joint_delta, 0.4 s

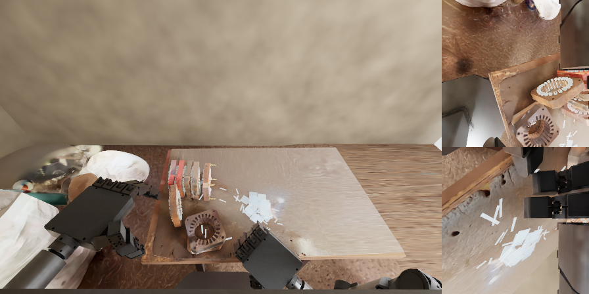R joints 127 -83 -63 43 -77 -96 -43, 266 -108 24, 56 -2 -83, -82 -10 -56, 10, tips -110 -59 135, -102 -70 132, -75 -82 131, -51 -80 42, -34 -101 43. L joints -110 -54 9 127 -112 81 -91, 251 230 228, -8 -12 -99, 91 41 -12, 131, tips -106 20 158, -179 163 137, -155 185 138, -47 84 40, -28 103 41. Torso joints 11. Base. Camera 33 -1 757, 72 0 -70, 0 -100 1

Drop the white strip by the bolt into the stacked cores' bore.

R509504503525495501488499t499499499i499500499m500500500r500500500l500500500 L500500500500500500500498t500500500i500500500m500500500l500500499 B500500500
